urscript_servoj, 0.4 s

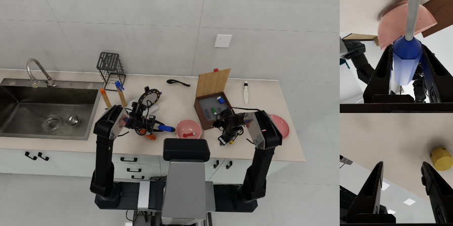R joints 15 117 -55 30 0 -22, 267 -266 57, 0 1 -100, 60 -80 -1, 44. L joints -20 122 -51 -15 -49 -99, 328 88 98, 9 -84 -54, 88 -19 43, 29. Camera -172 47 1051, 53 0 -85, 2 -100 2
servoj([0.2635, 2.0343, -0.9568, 0.5276, -0.0036, -0.3780]) # right
rq_move(147) # right
servoj([-0.3527, 2.1377, -0.8904, -0.2650, -0.8484, -1.7362]) # left
rq_move(184) # left

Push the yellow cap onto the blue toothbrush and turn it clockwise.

servoj([0.1290, 2.0692, -1.0149, 0.5555, -0.0053, -0.4549]) # right
rq_move(144) # right
rq_move(255) # left
